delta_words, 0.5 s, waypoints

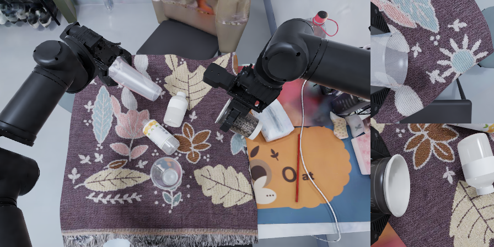R 153 659 257, -5 100 3, 53 0 85, 85. L -233 661 428, 9 99 15, 54 -17 82, 79. Camera 761, 0 94 33, 100 0 0

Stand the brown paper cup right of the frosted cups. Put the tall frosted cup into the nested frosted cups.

R left 17 up 17 near 34 tipaway 9 ccw 1 tipleft 17 close 13 L right 44 up 88 near 87 tipaway 23 cw 22 tipright 1 close 15
